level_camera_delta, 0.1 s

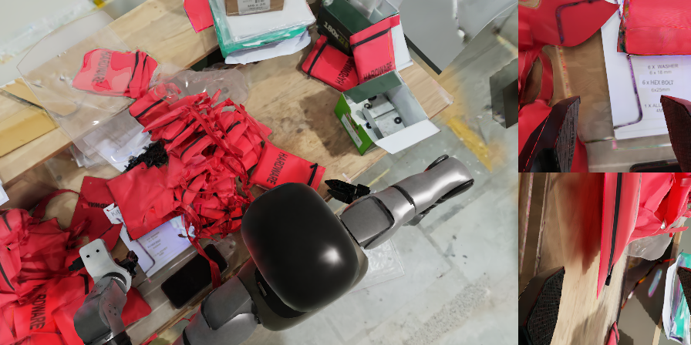R 169 829 200, -86 28 43, -26 -96 9, 69. L -328 766 20, -26 87 42, 85 0 52, 50. Camera 876, -2 96 28, 100 2 0

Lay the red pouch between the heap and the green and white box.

R496498494498499501501 L500500500500500500501
